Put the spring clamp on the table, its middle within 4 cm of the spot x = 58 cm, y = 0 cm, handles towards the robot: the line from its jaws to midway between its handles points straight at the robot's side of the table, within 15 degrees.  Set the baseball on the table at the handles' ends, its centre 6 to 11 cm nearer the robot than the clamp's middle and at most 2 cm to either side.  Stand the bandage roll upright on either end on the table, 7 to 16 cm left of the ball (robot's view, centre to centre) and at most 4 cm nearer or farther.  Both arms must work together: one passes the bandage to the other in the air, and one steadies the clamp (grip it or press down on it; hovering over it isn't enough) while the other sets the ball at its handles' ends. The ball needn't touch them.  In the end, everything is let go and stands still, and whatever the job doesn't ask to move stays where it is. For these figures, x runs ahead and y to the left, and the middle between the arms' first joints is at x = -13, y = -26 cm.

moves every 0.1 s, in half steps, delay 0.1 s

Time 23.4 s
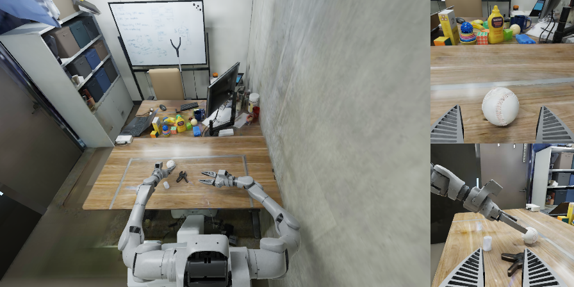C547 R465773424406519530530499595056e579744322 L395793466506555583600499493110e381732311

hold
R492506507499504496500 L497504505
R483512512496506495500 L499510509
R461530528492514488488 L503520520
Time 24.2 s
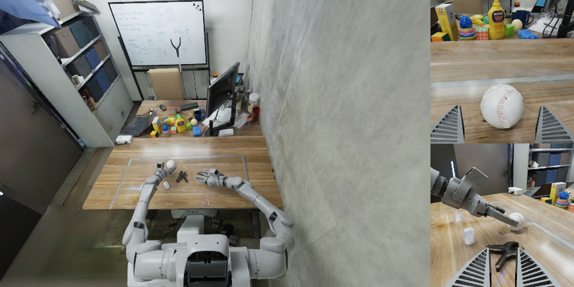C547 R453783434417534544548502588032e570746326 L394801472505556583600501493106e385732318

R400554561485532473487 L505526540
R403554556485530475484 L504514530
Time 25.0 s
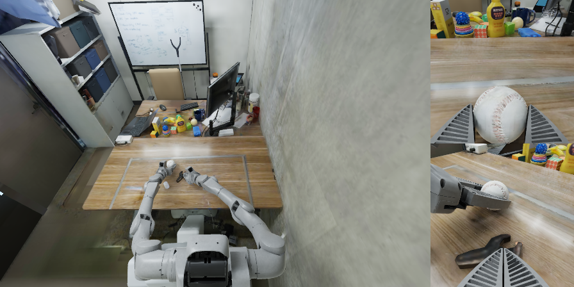C547 R427806452444559559573500569000e524736336 L395807479506555583600500493077e391730327

R497518503 L500500500500500500485
R499514503 L500492500
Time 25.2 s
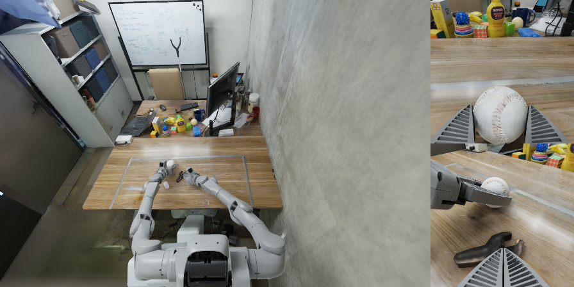C547 R427808452444559559573500569000e522736336 L395807479506555583600500493077e391730327

R499512503 L500484500
R500510500 L498466501
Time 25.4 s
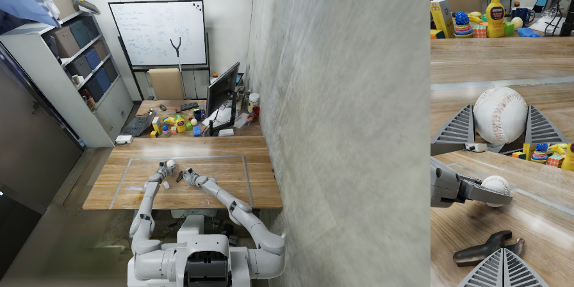C547 R426809452444558559573501569000e521735335 L396806479506555583600500493077e391730327

R504510499 L496456499
R504510499 L498462501
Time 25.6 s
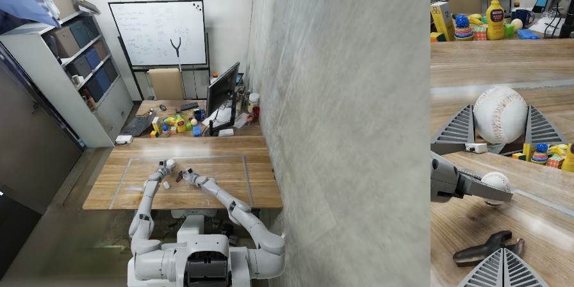C547 R426809452444558559573500569000e520735335 L396802479505555583600501493077e390730326

R504510499 L499474498
R506510498 L499486498
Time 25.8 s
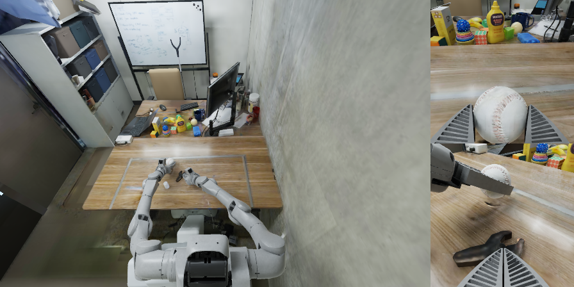C547 R426809452444557559573501569000e520735335 L396799479505555583600501493077e389729326

R506510498 L500494500
R505508496
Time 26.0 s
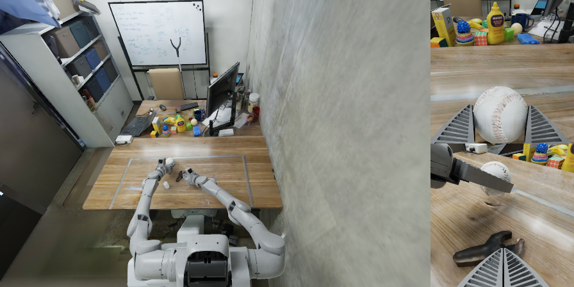C547 R426809453443557559573501569000e519735335 L396798479505555583600501493077e388729325

R506508498
R506510498
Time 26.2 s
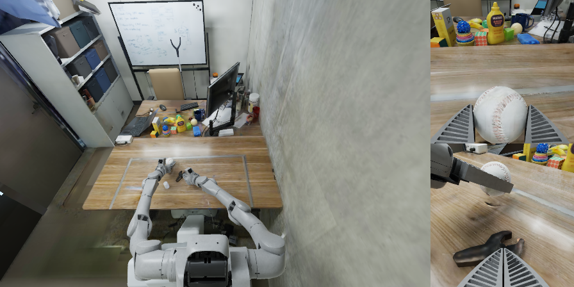C547 R426809452443557559573500569000e520735335 L396798479505555583600501493077e388729325

R506510498
R506508498
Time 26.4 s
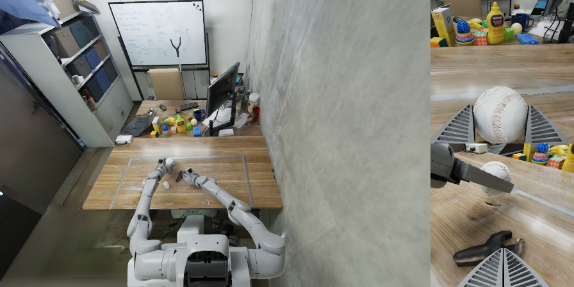C547 R426809452443557559572500569000e519735335 L396798479506555583600500493077e388729325

R506508498
R506508498
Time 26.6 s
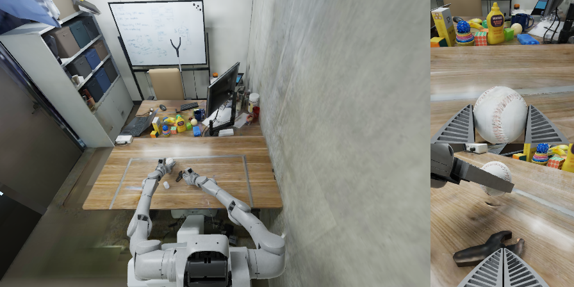C547 R426809452444557559572500569000e519735335 L396798479506555583600500493077e388729325

R506508498
R506508498 L502500487500504500490
R506508498 L504500473500506500490
R506508498 L513502437500516500490
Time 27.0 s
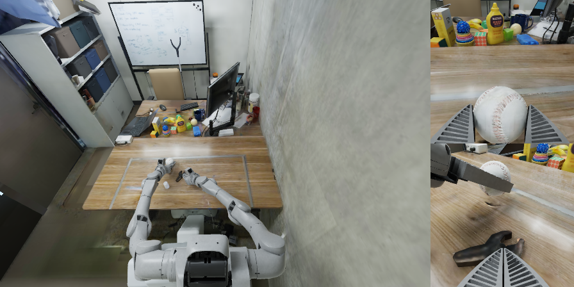C547 R426809452444557559572500569000e519735335 L396797478507555583600500492077e387729323

R506508498 L520506409500524500490
R506508498 L526516384499528503490
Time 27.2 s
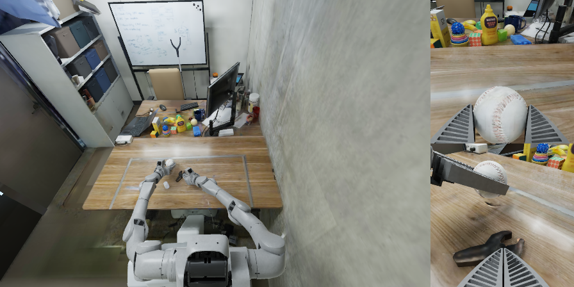C547 R426809452444557559572500569000e519735335 L398796472512554583599499486077e384730317

R506508498 L536518374497532503490
R506508498 L554518379499534503490
